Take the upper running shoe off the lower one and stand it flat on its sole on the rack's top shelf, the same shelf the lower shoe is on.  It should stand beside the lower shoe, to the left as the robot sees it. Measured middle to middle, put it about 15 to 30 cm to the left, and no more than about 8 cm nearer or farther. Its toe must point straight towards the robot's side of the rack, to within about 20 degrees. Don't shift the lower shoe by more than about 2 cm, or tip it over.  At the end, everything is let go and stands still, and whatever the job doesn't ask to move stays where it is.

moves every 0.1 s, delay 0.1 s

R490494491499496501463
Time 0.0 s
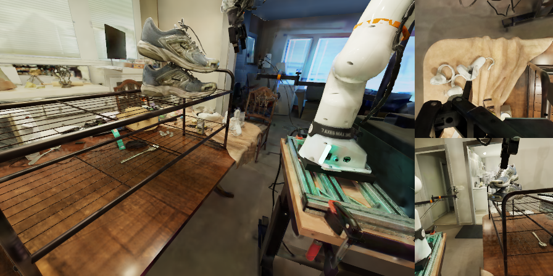C525 R542486472533594509453524415088e615409393

R480487481499493503463
R479486481499492503465
R474481476498491504476
R473478473497489505486
R470475469496488505500
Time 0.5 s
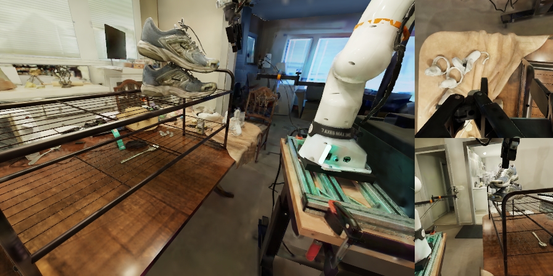C525 R536484467530595511458524412053e615409392

R478479476497491504500
R478479474497490504500
R476479473497489504500
R472478469496488504500
R479481475497491503500
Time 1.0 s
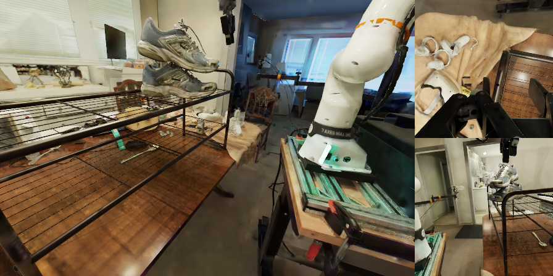C525 R526478458523596513468520407051e615409391

R477481474497490503500
R475482473496489503500
R470480468496488504500
R477484475496491503500
R475484475497490503500
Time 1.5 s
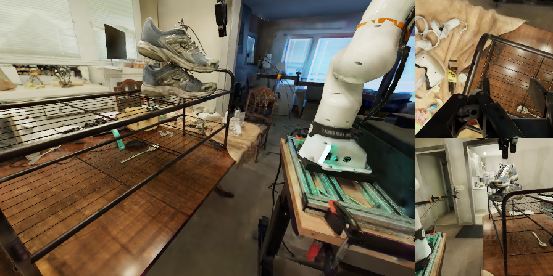C525 R516473448517598514479517404051e615409390

R473485474496489503500
R467484470496488503500
R473487477497491502500
R470488476497490503500
R468488475496489503500
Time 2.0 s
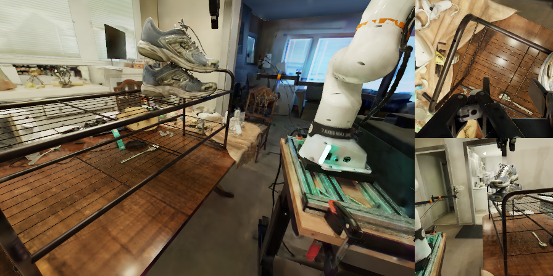C525 R507469438511598514490515402051e613409390

R463487470496487504500
R469489478497490503500
R467490477497490504500
R464490475497489504500
R460489471497487505500
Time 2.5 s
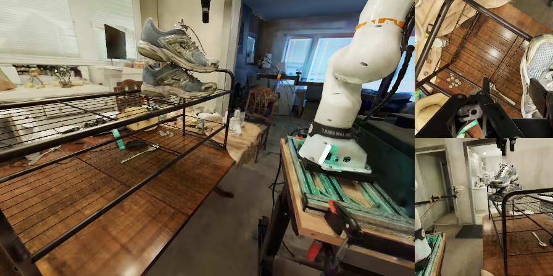C525 R498466429506599512501512401051e610410390

R467491477497490504500
R466491476497490504500
R464492474497489505500
R461491472497488505500
R467492476497490504500
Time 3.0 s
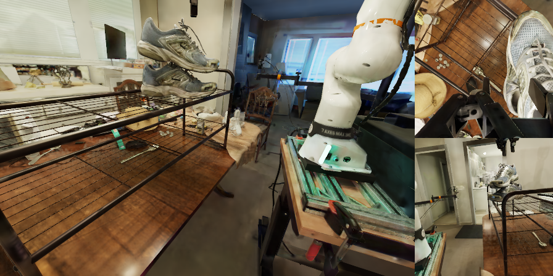C525 R488464419500599511513511401051e605410391

R470493479497491504500
R472494482497492504500
R474494484497492503500
R477494485498493503500
R479494487498494503500
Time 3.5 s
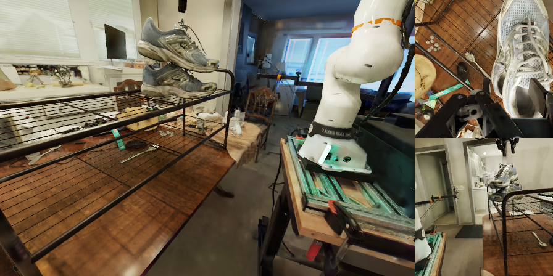C525 R480463412496600509521510403051e601411391

R481494489498494503500
R483495490498495502500
R484495491498495502500
R484495491498495502500
R484495491498495502500
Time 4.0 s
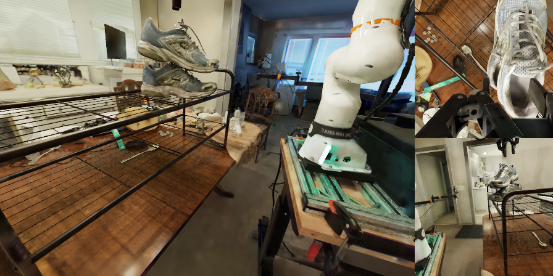C525 R476463409494599509525510404051e599411391

R486495493498496502500
R489495495498497502500
R490495496498498502500
R492495497498498502500
R492495497498498502500
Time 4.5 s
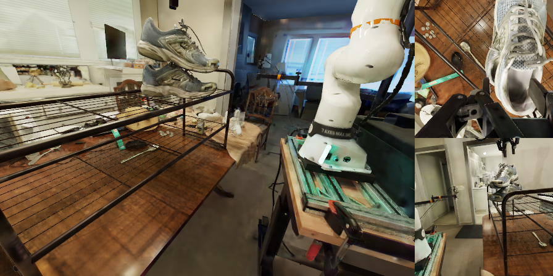C525 R474463407493599508527510404051e597411391

R492496497
R494497498
R495498499
R497499500
hold
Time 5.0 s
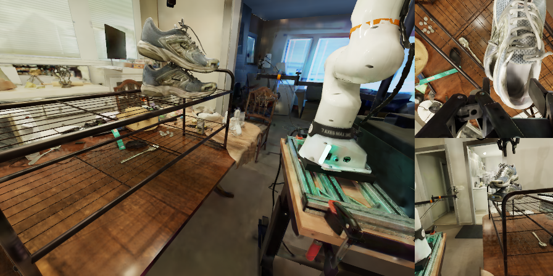C525 R473462406492599506529508405051e597412391

hold
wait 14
R497514499499500499500
R493529498498499498500
R493530499
R491537499498499499500
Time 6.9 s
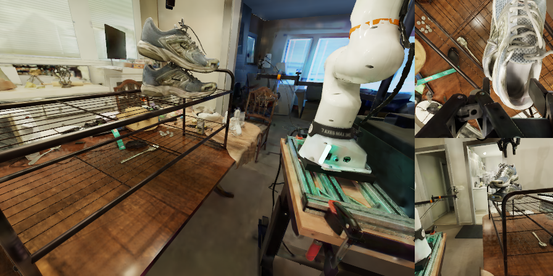C525 R472464406493600505529507405051e596412392

R491537500498500499500
R492535500
R495526500
R496522500
R498519500
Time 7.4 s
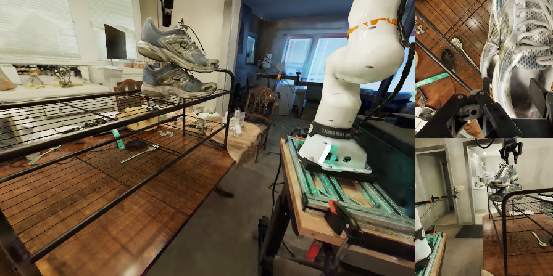C525 R469476406495600503530504405051e593413392

R498518500
R499517500
R499516500
R499515500
R498515500
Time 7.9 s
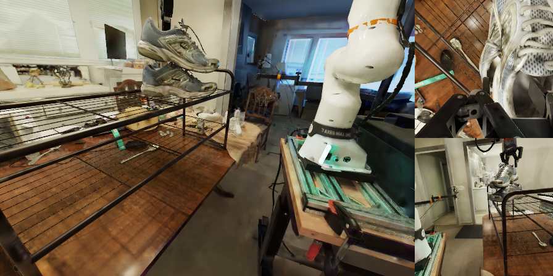C525 R469480406494600503530504405051e592413392

R498515500
R498513500
R499510500
R499507500
R499506500
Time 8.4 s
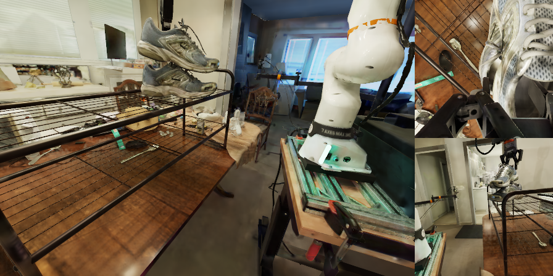C525 R468483406495600503530504405051e592413393

R499505500
R499505500499500501460
R500504500499500501460
R500503500500500500460
R501501501500500500462
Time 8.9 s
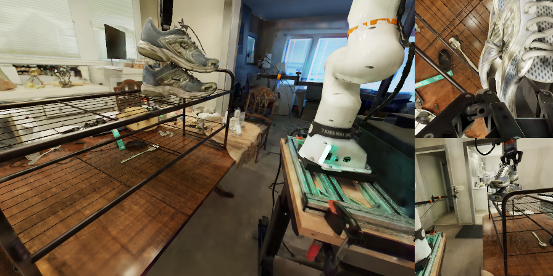C525 R468485406494600502530504405033e592413393

R501500501500500500472
R500499501500500500482
R501499500500499500484
R501499500500499500484
R501499500500500500484
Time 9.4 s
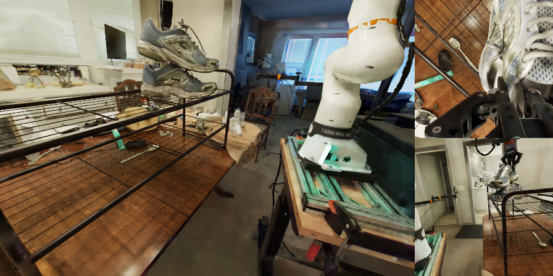C525 R468485406494600502530504405016e592413393

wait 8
R499485498
R497470496
R489464486500506498490
R481462476499512496490
R480471476499513495490
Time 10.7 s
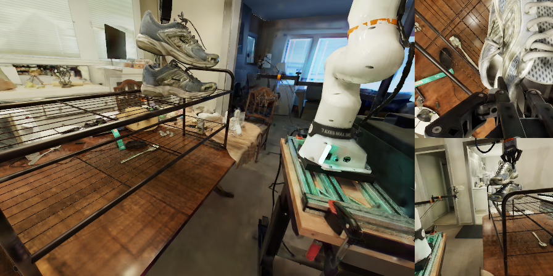C525 R468479405494600502528504404016e591413392

R471487472499517494490
R465500470499520493490
R466505475500518493490
R464509474501519492490
R463510473501521492490
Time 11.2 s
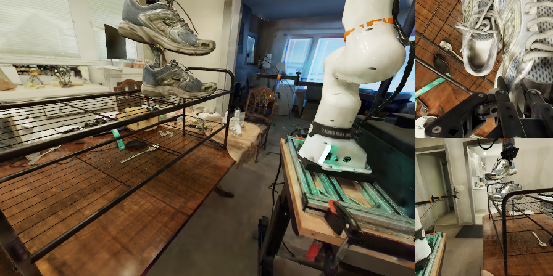C525 R461475393499600499509499400016e582417392

R468507478501519493490
R468514477501520493490
R469520477502522492490
R474519482502519493490
R476527484502520493490
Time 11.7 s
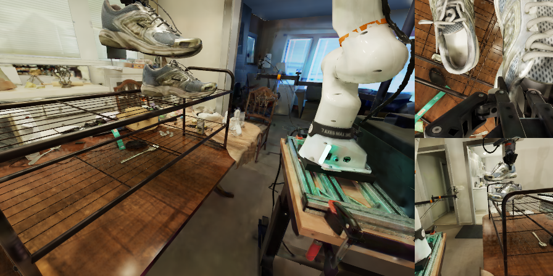C525 R452481384506600497486497401016e568425392

R478533486502521493490
R483528490502518494490
R487533492501520493490
R490537493501522493490
R493530494501519494490
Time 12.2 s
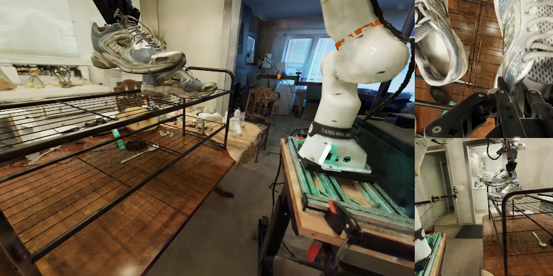C525 R447493380512599494465499406016e558433391

R493531494501513496490
R493530495501508498490
R494528495501505499490
R496527496501503499490
R498523496501503499490
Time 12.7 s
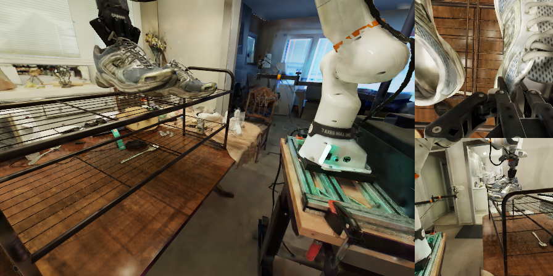C525 R446504379516598492455500411016e555437391

R498519496
R499516496
R499514497
R499513497
R499512497
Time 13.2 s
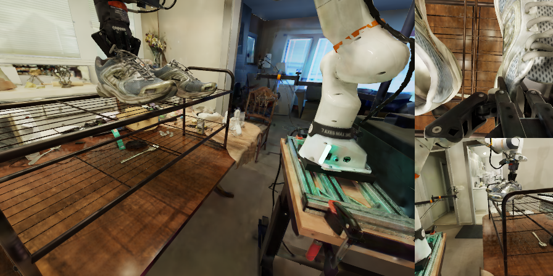C525 R446511379516598492454501411016e554437391

R499512497
R499510497
R499508497
R499505497
R498503497
